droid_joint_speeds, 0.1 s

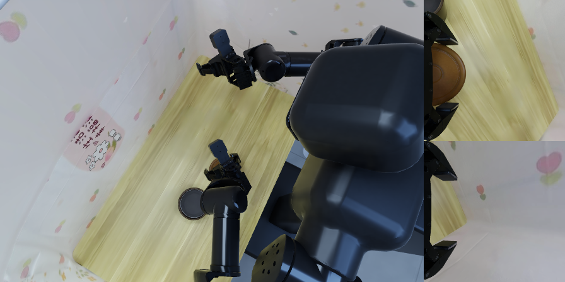R joints 3 -35 23 -115 -63 24 -65, 476 -285 215, 74 -34 -58, -42 -91 0, 106. L joints -7 36 -63 -113 62 41 48, 266 22 62, 44 -26 -86, -50 -86 0, 104. Camera 185 221 1087, 14 -25 -96, -88 -48 0

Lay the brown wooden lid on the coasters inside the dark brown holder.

[0.00, 0.00, 0.00, 0.00, 0.00, 0.00, 0.00, 0.00, 0.48, 0.34, 0.38, -0.26, -0.25, -0.25, -0.14, 0.13]
